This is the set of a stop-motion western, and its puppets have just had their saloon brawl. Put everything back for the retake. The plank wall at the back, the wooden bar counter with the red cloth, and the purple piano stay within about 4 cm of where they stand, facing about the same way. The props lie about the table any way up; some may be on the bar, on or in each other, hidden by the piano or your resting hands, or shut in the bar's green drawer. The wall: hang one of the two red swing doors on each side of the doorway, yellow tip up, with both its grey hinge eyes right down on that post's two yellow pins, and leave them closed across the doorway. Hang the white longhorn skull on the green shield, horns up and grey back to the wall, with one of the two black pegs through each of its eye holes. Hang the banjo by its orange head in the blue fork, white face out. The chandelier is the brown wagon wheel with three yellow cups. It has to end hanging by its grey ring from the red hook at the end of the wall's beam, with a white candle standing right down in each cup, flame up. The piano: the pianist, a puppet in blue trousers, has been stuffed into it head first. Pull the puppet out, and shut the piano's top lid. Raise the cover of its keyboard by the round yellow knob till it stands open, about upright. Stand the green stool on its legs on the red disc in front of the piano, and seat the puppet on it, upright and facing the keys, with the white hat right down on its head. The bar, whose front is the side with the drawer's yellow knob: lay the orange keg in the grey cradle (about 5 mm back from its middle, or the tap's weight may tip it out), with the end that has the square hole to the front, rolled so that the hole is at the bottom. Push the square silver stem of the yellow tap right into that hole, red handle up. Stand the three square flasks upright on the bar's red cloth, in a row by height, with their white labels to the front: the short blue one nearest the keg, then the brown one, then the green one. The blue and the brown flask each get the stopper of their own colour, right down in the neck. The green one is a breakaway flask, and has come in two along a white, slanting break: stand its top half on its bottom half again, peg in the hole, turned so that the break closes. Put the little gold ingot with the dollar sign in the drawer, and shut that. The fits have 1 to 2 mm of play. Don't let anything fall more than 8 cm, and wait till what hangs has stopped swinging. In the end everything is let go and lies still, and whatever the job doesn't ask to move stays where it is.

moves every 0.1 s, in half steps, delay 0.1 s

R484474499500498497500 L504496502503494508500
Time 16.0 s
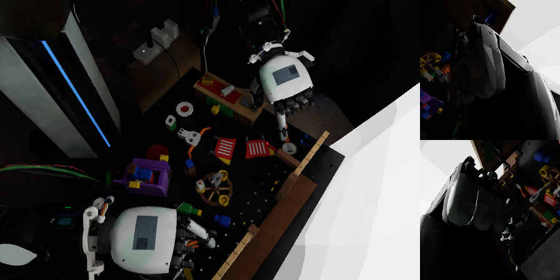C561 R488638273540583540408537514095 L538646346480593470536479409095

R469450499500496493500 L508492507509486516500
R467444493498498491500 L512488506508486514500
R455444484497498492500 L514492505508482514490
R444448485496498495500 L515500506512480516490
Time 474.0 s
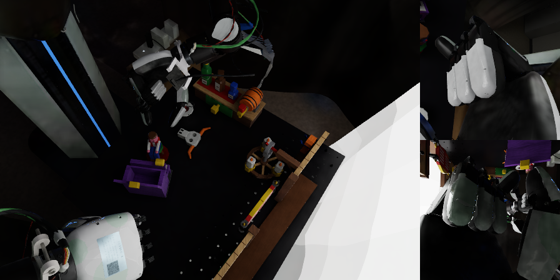C561 R459628281478558579403480488010 L474640341500577436401506508038

R513552548481490492493 L570462543496482491500
R511552547481490494500 L569462541496482491500
R505544546485492496500 L569464541496482491500
R505536549489494496500 L570464540494480489500
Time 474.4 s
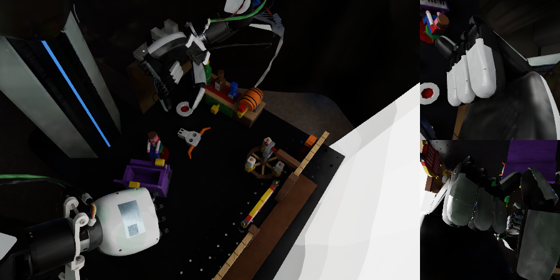C561 R463637290477569568403484484000 L485634348511575435401512498038

R502530546492494496500 L569466538494480489500
R499518528496496498500 L569466538494480489500
R497508512 L572466539494480489500
L572466539494480489500
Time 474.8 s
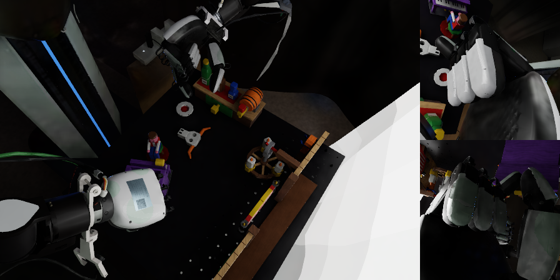C561 R463642297476572565403485481000 L497628354523572434403518486038

R499500496 L573468540494480489500
L573468540494480489500
L570468540496480491500
L572468539494480489500
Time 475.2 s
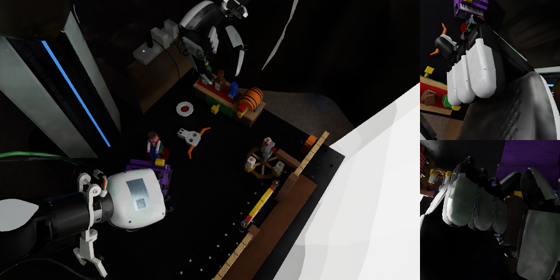C561 R463642297476573565403485481000 L509623360535568435406524475038

L572468539493480490500
L570472540493480490500
L570474540494480489500
L567476539496480491500
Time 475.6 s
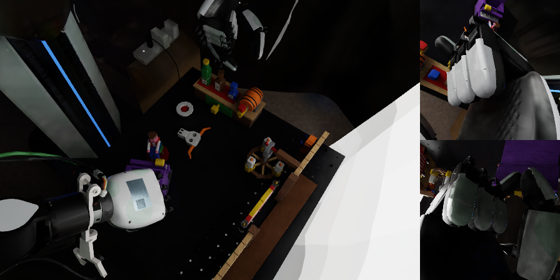C561 R463642297476573565403485481000 L521618366546563438412529464038

L561476534494482492500
L545482526495486494500
L537492522496490495500
L532496519496492495500
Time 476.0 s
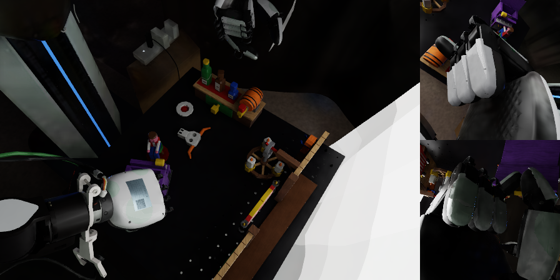C561 R463642297476573565403485481000 L531615371556558441417533455038

L529500518498490497500
L525504516499492498500
L521504514499494498500
L519504516500494497500
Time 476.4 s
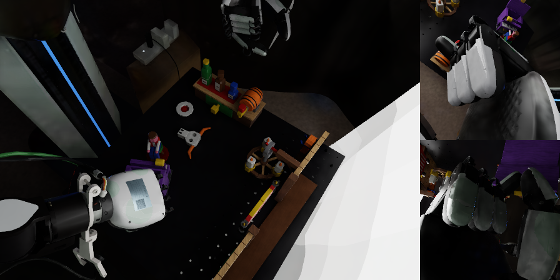C561 R463642297476573565403485481000 L536614374559555442420534450038

L517504512500494497500
L517502512500494497500
L517502512500494497500
L512500509
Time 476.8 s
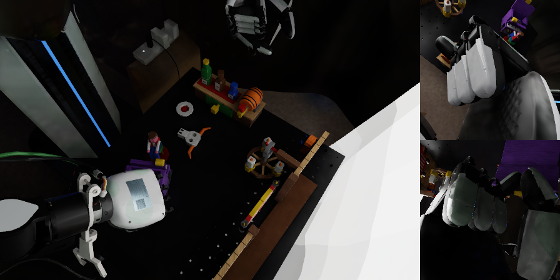C561 R463642297476573565403485481000 L538615375562554443422535448038

L505500506
L504500505
L502500503
hold
hold
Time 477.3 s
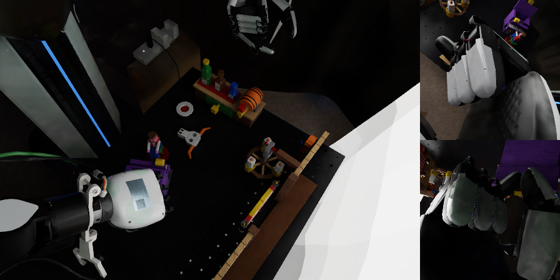C561 R463642297476573565403485481000 L539615375562554444422535448038

hold
hold
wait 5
R502494516
R505486534501500502500
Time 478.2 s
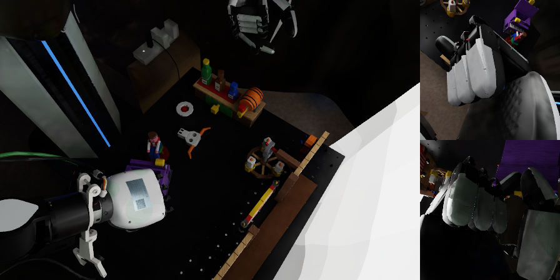C561 R463642297476573564403485482000 L539615376563554444423535447038

R509482548
R511482554
R510494560
R509504561
